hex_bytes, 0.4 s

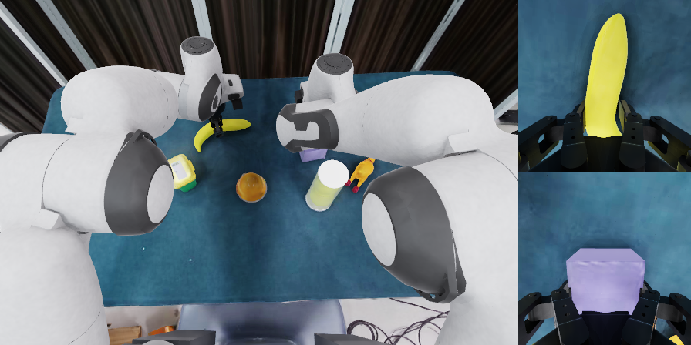R 138 827 449, 0 100 0, 98 0 20, 60. L -144 851 522, -1 100 -2, 25 -1 -97, 36. Camera 871, -2 92 40, 100 2 0

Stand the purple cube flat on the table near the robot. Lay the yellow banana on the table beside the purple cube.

7DA7E4750800800800C407DC815728800800800FF7
